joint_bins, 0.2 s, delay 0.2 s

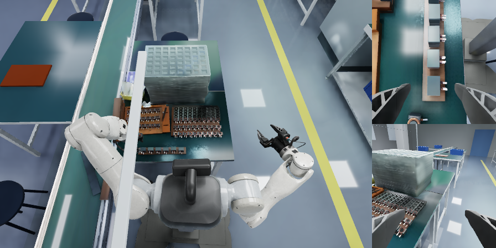R joints -97 -73 151 -119 0 39 82, 352 -412 284, 90 35 -27, 37 -93 3, 82. L joints 137 58 -83 -101 -67 -18 -29, 358 276 86, 0 -35 -94, -100 1 0, 61. Camera -142 31 1204, 50 -3 -86, -2 -100 2

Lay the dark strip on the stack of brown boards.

128 128 128 128 128 128 128 255 120 121 139 128 112 134 134 191
